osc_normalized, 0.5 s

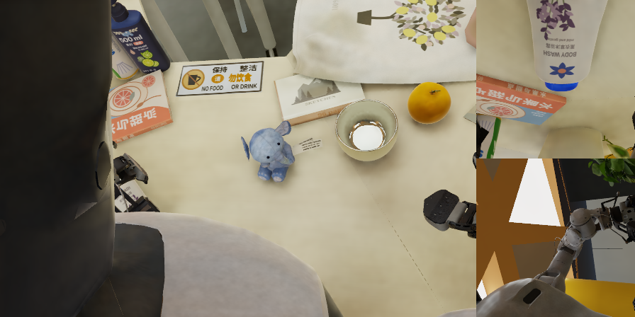R 299 -249 210, 54 79 28, -9 39 -92, 120. L 306 308 109, 19 14 -97, -74 67 -5, 109. Camera 5 -181 852, 43 30 -85, 14 -95 -27

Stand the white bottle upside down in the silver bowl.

[0.000, 0.000, 0.000, 0.000, 0.000, 0.000, -1.00, 0.003, 0.019, -0.084, 0.012, 0.000, -0.013, -0.82]
